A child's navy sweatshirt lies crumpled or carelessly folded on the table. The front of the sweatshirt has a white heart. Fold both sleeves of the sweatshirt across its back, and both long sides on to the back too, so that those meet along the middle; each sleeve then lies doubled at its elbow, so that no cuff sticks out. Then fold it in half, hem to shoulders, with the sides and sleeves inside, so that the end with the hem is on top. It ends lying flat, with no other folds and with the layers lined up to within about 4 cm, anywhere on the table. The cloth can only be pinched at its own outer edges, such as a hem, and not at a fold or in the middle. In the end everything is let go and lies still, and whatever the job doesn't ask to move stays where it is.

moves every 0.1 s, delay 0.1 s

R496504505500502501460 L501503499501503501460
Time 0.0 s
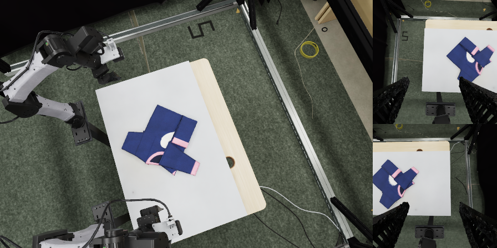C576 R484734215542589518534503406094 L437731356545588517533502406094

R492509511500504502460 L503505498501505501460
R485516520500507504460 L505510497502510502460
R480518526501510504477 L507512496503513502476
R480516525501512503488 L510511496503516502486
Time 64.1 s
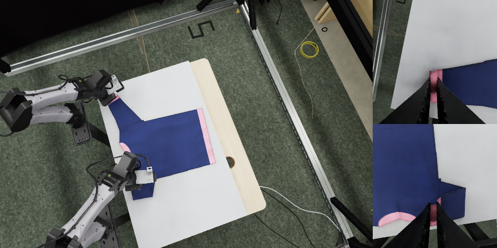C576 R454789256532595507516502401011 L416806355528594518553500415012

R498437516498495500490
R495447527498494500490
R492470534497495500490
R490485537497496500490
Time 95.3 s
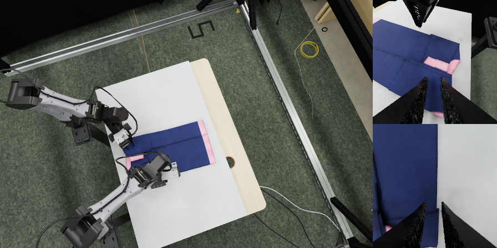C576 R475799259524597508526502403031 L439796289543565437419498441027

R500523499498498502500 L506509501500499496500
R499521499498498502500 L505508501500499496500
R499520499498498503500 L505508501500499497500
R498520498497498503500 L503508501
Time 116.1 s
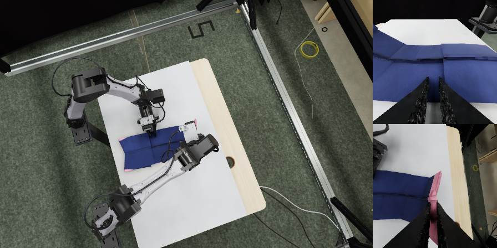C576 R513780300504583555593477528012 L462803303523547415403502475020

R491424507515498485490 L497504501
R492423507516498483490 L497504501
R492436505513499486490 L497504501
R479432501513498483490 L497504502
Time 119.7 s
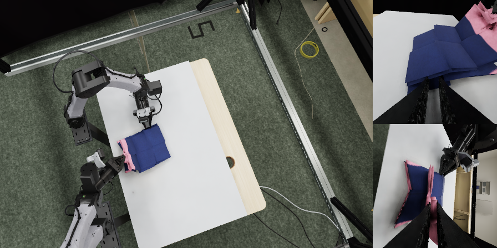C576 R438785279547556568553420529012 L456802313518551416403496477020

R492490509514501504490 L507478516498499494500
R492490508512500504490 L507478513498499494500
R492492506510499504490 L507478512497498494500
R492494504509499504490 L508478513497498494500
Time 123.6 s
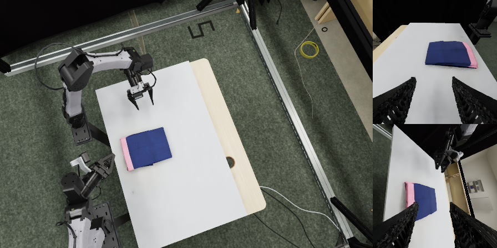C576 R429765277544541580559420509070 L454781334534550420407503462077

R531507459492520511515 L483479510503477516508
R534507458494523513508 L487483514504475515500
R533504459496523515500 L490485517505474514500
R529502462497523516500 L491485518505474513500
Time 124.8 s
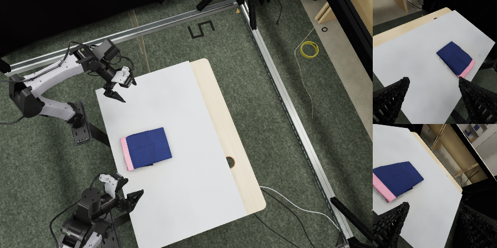C576 R459752243568559544573452452094 L443760342557574464463485408093

R514506474501514522500 L491476525509471511500
R513506475502514522500 L490474525509471511500
R513505477502513522500 L489474523508471512500
R512504478503513522500 L487474522508471512500
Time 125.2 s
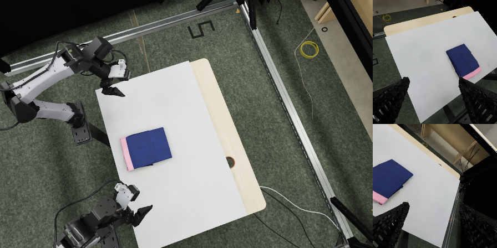C576 R466749234567566533568464436094 L441754347557580482486488402093

R512504478504513522500 L486474522508471512500
R512504478505513522500 L485475522509471511500
R512503478505514522500 L484475522509472511500
R511502480506513522500 L486480519508476509500
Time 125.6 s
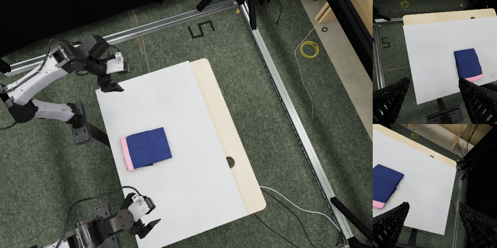C576 R473746225562575523557477421094 L438747351551586498512491401093

R508503482506512521500 L489484517508482507500
R502506487505510518500 L492491515506487506500
R498508490505509517500 L495493513506491504500
R496507492505508515500 L499493512506494502500
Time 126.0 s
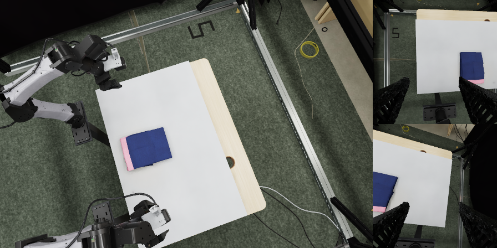C576 R480744218555582518548487413094 L435744353544589508528495404093

R497508491505508515500 L501493511506496502500
R496510493504507514500 L502493510506498501500
R495510495504506513500 L503492510506498501500
R493510497504504512500 L503494509505499500500
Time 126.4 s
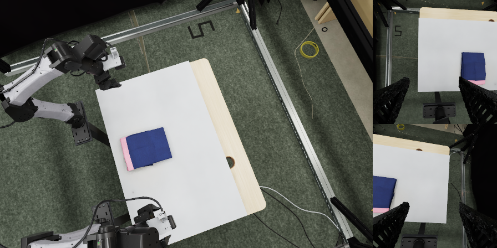C576 R482742215551585516542492409094 L435744354543590511531497405093

R494509497504504511500 L502497506503499500500
R494509497504504511500 L501499504
R496509497504505512500 L502499502
R494510498503504511500 L502499501
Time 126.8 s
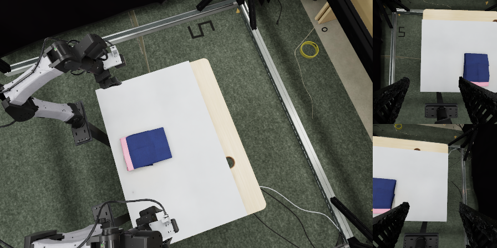C576 R484741213549586515538495408094 L435743356542590514532500405093

R492511500503503510500 L502499501
R489512501503502509500 L502499501
R490511501503501509500 L502499501
R490511502502501508500 L502499501
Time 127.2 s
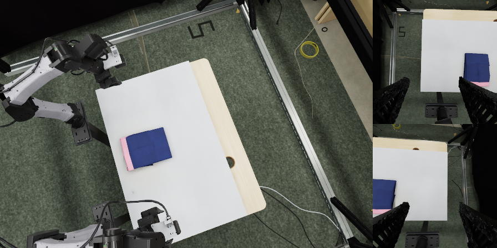C576 R484741213548587515536496407094 L435743356542590514532500405093

R491511502502501508500 L502499500
R492509502502501507500 L502499501
R494508502502500506500 L502499501
R496505501501500503500 L502499501
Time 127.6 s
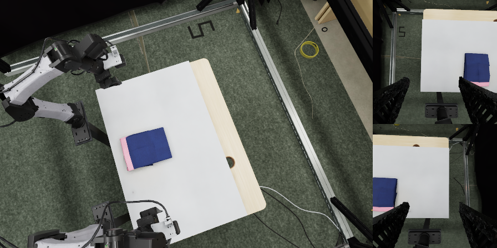C576 R482743213543589516536499407094 L435743356542590514532500405093

R498502500 L502499500
hold
hold
hold
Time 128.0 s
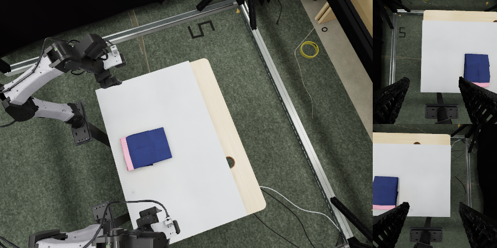C576 R482744213541590516536501407094 L435743356542589515532501405093

hold
hold
hold
hold
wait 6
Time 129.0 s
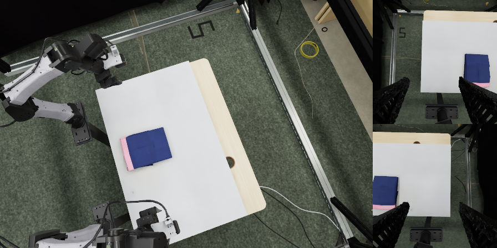C576 R481744213541590516536501407094 L435743356542589515532501405093

hold
hold
hold
hold
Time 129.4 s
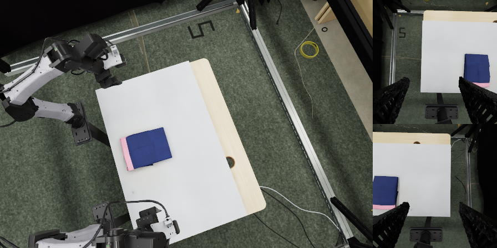C576 R481744213541590516536501407094 L435743356542589515532501405093

done
